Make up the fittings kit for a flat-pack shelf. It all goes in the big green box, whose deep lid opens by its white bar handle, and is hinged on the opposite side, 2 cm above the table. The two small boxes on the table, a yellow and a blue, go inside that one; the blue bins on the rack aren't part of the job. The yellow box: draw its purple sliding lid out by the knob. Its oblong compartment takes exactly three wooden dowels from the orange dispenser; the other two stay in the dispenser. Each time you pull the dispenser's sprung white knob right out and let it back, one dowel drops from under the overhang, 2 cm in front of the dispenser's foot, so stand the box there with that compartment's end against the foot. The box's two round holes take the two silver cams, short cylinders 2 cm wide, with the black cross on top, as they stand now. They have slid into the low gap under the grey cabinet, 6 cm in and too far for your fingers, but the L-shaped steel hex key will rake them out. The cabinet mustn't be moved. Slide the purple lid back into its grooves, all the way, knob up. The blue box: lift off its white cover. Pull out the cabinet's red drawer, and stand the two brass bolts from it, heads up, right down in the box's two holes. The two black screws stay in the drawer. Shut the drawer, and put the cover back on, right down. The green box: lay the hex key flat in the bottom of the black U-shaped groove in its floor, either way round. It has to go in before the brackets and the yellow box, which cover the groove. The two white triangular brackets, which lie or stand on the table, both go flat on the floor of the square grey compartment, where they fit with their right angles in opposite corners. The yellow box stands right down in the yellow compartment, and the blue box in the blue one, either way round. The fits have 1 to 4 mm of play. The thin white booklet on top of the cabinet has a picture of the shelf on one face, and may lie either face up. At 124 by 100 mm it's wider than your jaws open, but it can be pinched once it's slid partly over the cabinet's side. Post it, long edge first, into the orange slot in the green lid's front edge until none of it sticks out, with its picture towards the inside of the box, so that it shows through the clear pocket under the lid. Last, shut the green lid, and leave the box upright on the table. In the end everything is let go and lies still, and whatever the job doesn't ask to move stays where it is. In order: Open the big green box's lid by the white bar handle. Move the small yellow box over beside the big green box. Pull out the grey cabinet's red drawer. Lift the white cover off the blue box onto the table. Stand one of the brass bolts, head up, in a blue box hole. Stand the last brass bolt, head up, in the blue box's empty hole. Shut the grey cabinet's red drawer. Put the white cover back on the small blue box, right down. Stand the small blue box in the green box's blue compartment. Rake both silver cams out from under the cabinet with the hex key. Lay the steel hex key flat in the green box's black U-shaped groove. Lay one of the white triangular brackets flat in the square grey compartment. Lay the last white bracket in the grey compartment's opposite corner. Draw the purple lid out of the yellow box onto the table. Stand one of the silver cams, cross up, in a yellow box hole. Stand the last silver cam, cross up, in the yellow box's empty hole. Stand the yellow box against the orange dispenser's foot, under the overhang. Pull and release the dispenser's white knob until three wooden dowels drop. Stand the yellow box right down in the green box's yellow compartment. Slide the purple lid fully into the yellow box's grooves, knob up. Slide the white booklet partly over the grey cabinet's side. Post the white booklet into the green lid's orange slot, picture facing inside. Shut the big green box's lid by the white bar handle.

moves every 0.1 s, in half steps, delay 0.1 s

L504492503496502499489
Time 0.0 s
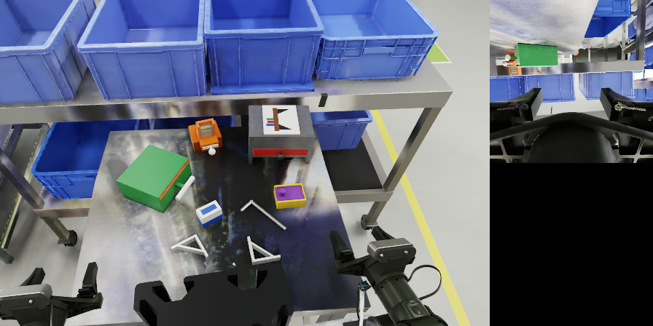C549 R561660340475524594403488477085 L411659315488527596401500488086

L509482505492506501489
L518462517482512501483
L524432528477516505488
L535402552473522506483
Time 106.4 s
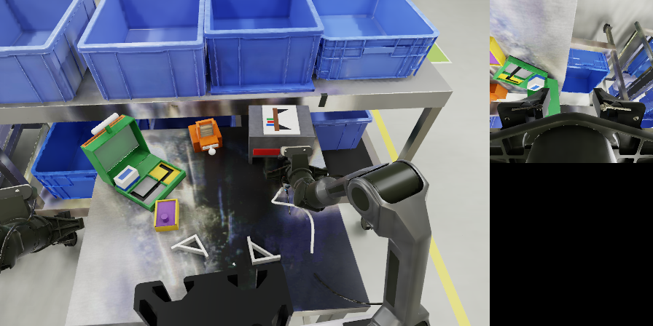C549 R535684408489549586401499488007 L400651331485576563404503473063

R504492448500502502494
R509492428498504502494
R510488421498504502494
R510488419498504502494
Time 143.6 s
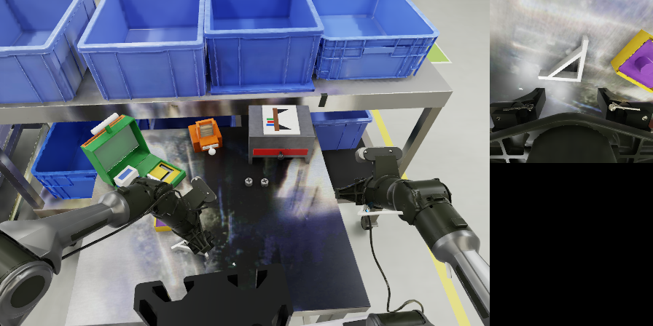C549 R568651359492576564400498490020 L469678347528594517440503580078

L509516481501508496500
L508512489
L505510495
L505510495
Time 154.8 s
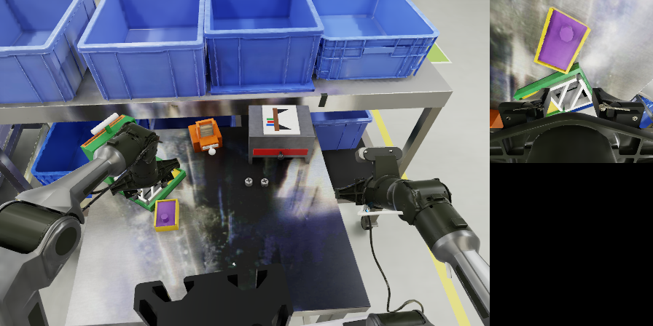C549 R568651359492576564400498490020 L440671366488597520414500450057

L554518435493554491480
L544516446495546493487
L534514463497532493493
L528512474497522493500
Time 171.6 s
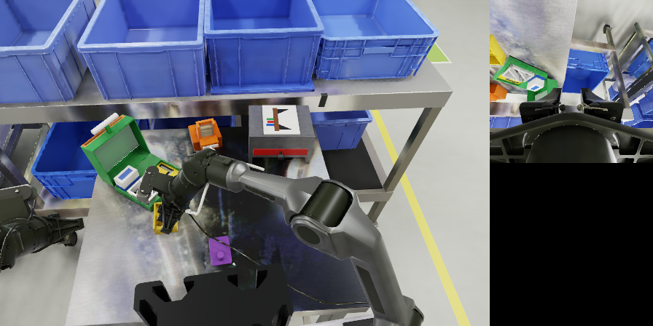C549 R453675359449586503492498400018 L400651331485577563404503473027

R506520501
R504520503
R504518503
R506516501
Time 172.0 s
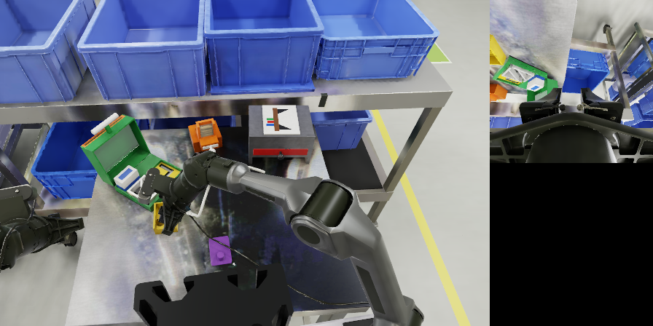C549 R453676359448586503493499400018 L400651331485577563404503473027

R506518501
R506518501
R506516501
R506516501
R506514501
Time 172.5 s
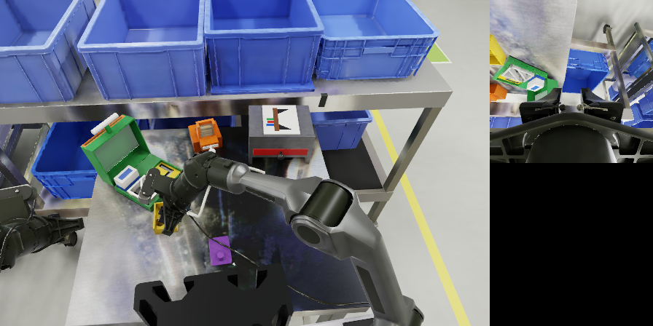C549 R453677359448585503492499400018 L400651331485577563404503473027

R504512501
R502508500
R500504498
hold
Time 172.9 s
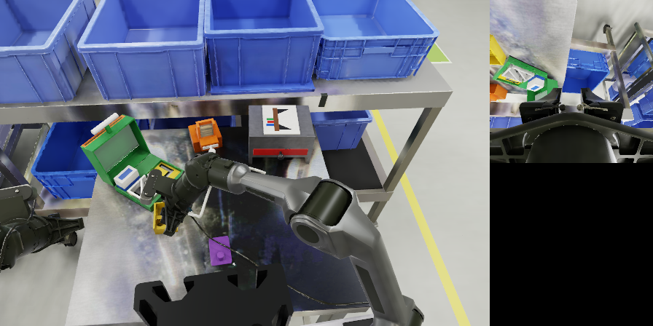C549 R453678359449586502492498400019 L400651331485577563404503473027

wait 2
R499500496
R497502493
R495506493
R495510493
R495514495
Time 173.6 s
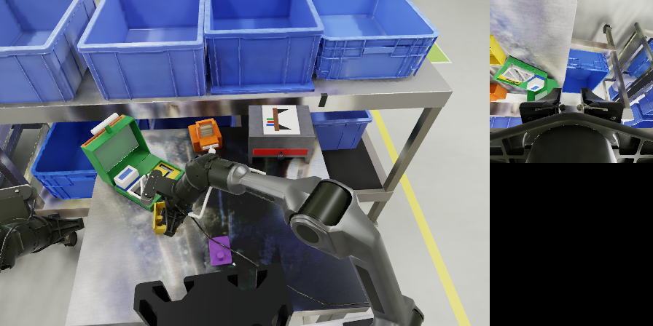C549 R454679359449586502492498400019 L400651331485577563404503473027

R497516495
R497512495
R497508493
R497504493
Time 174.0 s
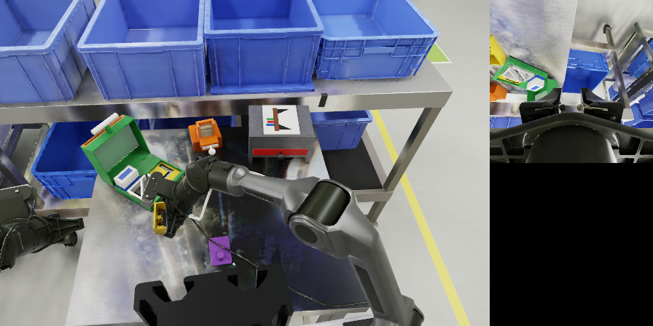C549 R453681359449586502491498400019 L400651331485577563404503473027

R497500493
R497500495
R497500495
R497500495
R499500496
R499500496
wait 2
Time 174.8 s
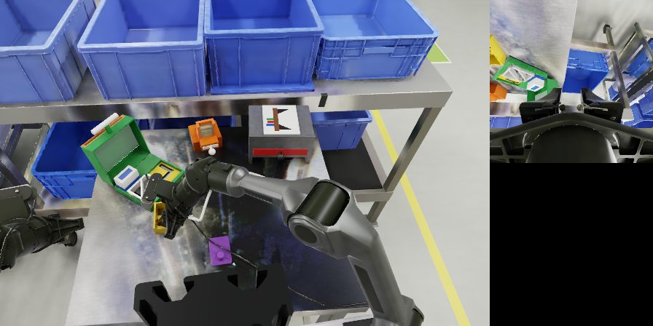C549 R453681359449586502492498400019 L400651331485577563404503473027

hold
R500500500500500498514
R500498500500500498508
R500498500498500500506
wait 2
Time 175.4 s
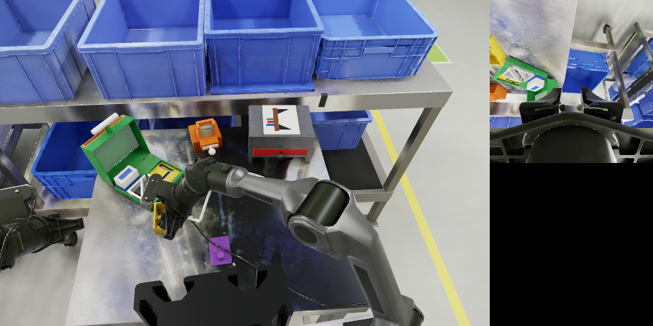C549 R453681358449586502492498400027 L400651331485577563404503473027

hold
R503482505
R509466507
R537466526498504502500
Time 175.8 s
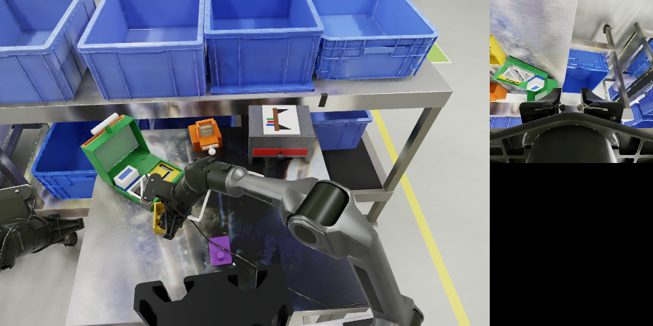C549 R453681358449586501493497400027 L400651331485577563404503473027

R566468544497506506500
R611476571496510512500
R644486582494514513500
R656504594498518516500
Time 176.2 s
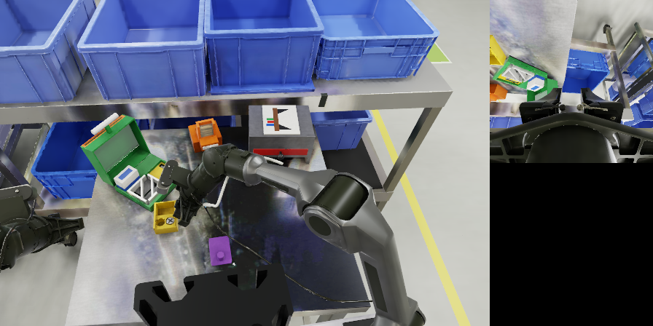C549 R461676363448585501490495401027 L400651331485577563404503473027

R655516602499522518500
R635524597504522517505
R620530589506522515505
R597526571509520509506
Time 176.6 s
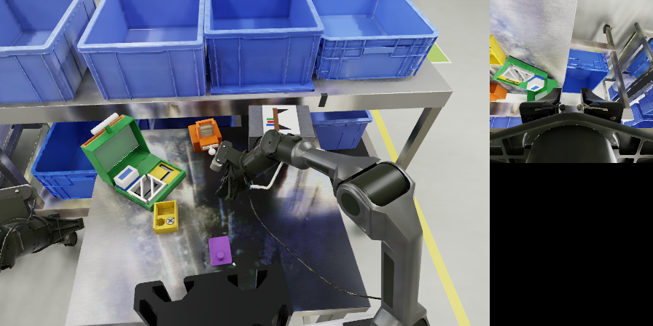C549 R489678382440580508478493403030 L400651331485577563404503473027

R582522559509516507500
R559516537505512505500
R543512523501508504500
R523510507498506502500
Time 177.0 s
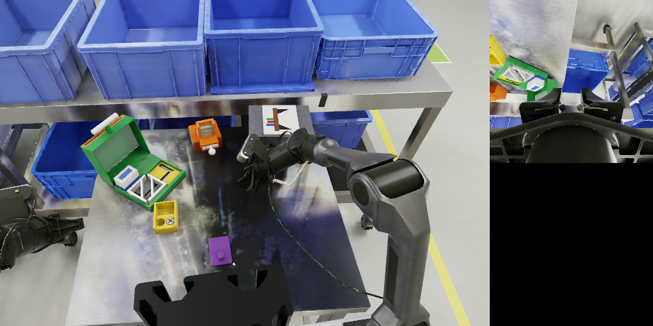C549 R501680393439577519469499405034 L400651331485577563404503473027

R512510498
R505510491
R504510488493500503500
R504508488493500503500
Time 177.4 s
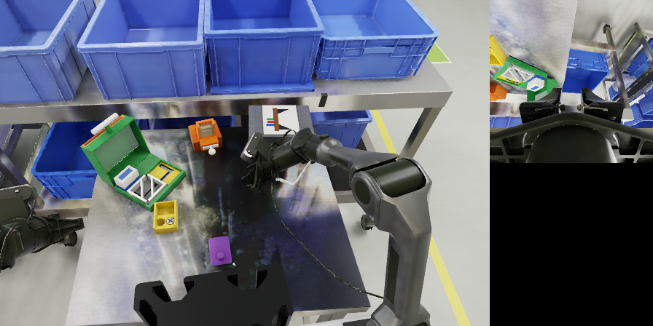C549 R503681394439576521468500405034 L400651331485577563404503473027

R503508490493500503500
R503506490
R501504492
R499504494
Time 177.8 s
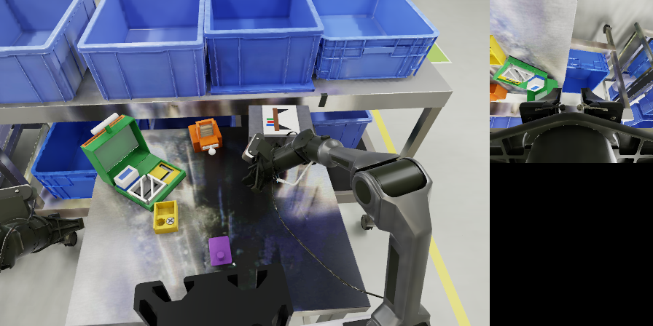C549 R504681394439576521467499406034 L400651331485577563404503473027

R499502494
R499500496
hold
hold
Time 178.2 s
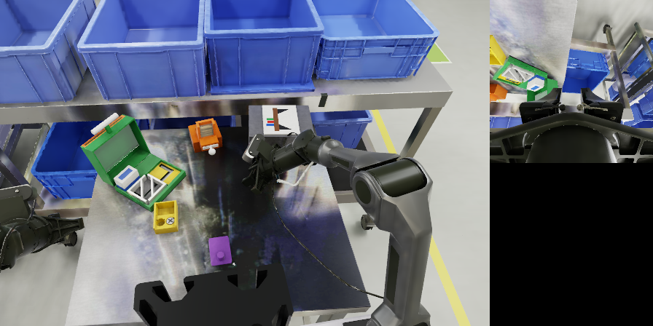C549 R504682393438576520467498406034 L400651331485577563404503473027

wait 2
R496510499
R492520499
R492524499
R492528501
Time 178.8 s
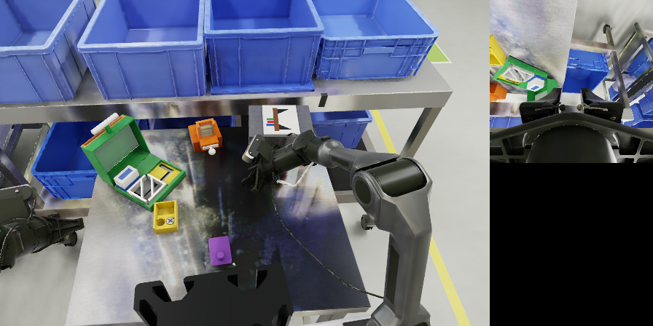C549 R503682393438576519467497405034 L400651331485577563404503473027

R494522501500498498494
R494514501502498498494
R496508499
R494506499
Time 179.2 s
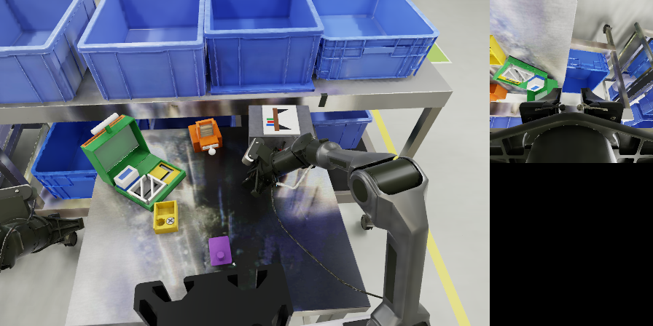C549 R503685393438576519468497405029 L400651331485577563404503473027

R496506499
R496506499
R496506499
R496506499
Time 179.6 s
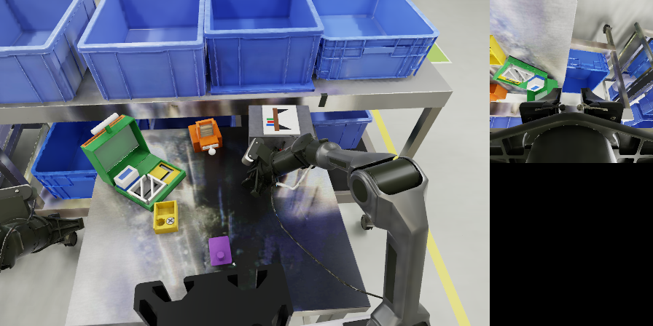C549 R503685393438576520468498405029 L400651331485577563404503473027

R498504500498500500472
R500502500500500500472
R500500500500500500483
R500500500500500500483
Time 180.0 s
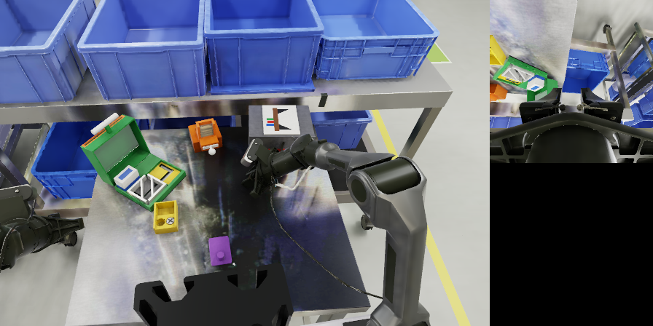C549 R503685393438576520468498405018 L400651331485577563404503473027

R500500500500500500483
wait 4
R498482500
R496466501
R470454496502498500490
R443440490506492503490
R401430473507486505490
R373424459509480505490
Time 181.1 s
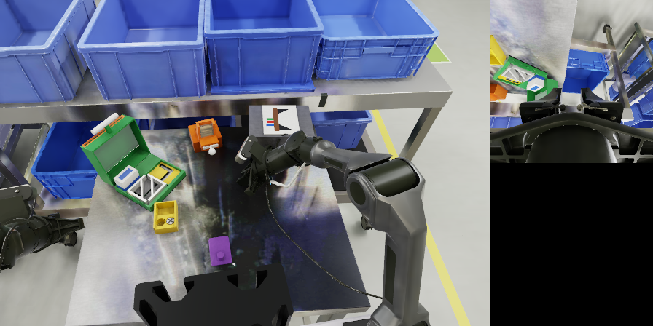C549 R497681392438576519469498405018 L400651331485577563404503473027

R349426439509480505490
R339432424507480505490
R347452413505482505490
R359470412504486503490
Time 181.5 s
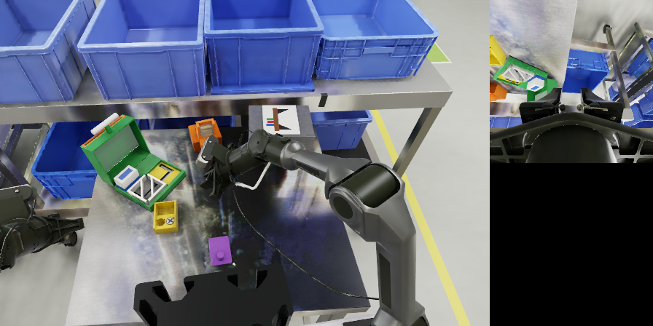C549 R472672380434574512482500402018 L400651331485577563404503473027

R383486416502488500490
R400492423502492500490
R424498438502494500490
R441502451502496502490
